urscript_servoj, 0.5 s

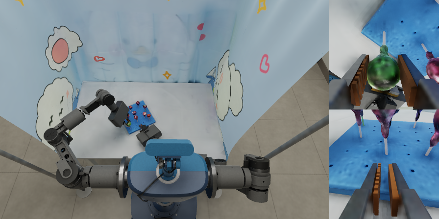R joints 124 -113 51 -38 -44 -93, 395 161 30, 76 54 -37, 58 -81 0, 7. L joints -2 51 -84 -113 82 -117, 386 239 89, -14 -37 -92, 96 -29 -3, 26. Camera -174 26 1229, 50 -2 -86, 0 -100 2
servoj([2.1643, -1.9638, 0.8968, -0.6571, -0.7639, -1.6280]) # right
rq_move(229) # right
servoj([-0.0393, 0.8910, -1.4703, -1.9665, 1.4295, -2.0475]) # left
rq_move(158) # left

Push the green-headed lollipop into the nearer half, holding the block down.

rq_move(234) # right
servoj([-0.0290, 0.8949, -1.4771, -1.9567, 1.4197, -2.0557]) # left
rq_move(218) # left
